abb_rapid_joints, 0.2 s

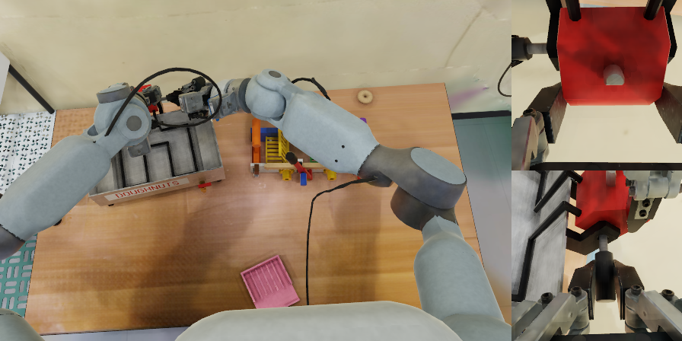R joints -2 79 -44 57 0 5 -29, 655 204 130, 37 78 -51, 70 13 71, 16. L joints 5 -40 38 -94 74 -24 59, 663 281 149, 69 13 -71, -19 98 0, 64. Camera 101 26 965, 38 -2 -92, -6 -100 0
T_ROB_R: MoveAbsJ [-1.8,79.4,-44.0,57.3,-0.1,5.3,-29.2], vmax, fine, tool0;
T_ROB_R: g_MoveTo 15.9;
T_ROB_L: MoveAbsJ [5.5,-39.6,37.7,-94.3,74.2,-23.6,59.0], vmax, fine, tool0;
T_ROB_L: g_MoveTo 64.1;

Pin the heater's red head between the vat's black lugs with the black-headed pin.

T_ROB_R: MoveAbsJ [-1.8,80.3,-44.1,57.0,0.0,5.0,-29.0], vmax, fine, tool0;
T_ROB_R: g_MoveTo 0.0;
T_ROB_L: g_MoveTo 23.3;
